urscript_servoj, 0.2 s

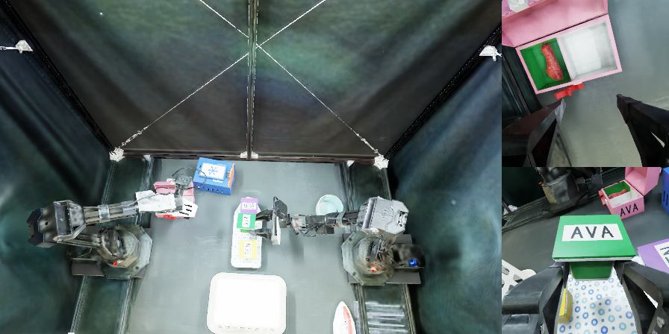R joints -22 12 51 -26 -54 31, 86 -12 120, -1 98 -20, 94 -6 -32, 44. L joints 23 -16 40 16 65 -60, 138 264 117, 23 9 -97, -23 -96 -14, 55. Camera -220 6 1255, 43 -1 -90, 2 -100 2
servoj([-0.3764, 0.2094, 0.8841, -0.4539, -0.9492, 0.5394]) # right
rq_move(68) # right
servoj([0.3975, -0.2714, 0.7045, 0.2759, 1.1407, -1.0511]) # left
rq_move(21) # left

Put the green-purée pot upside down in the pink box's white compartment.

servoj([-0.3639, 0.1762, 0.8693, -0.4572, -0.9392, 0.6613]) # right
rq_move(134) # right
servoj([0.2158, -0.2396, 0.6421, 0.3769, 1.2117, -1.1813]) # left
rq_move(16) # left
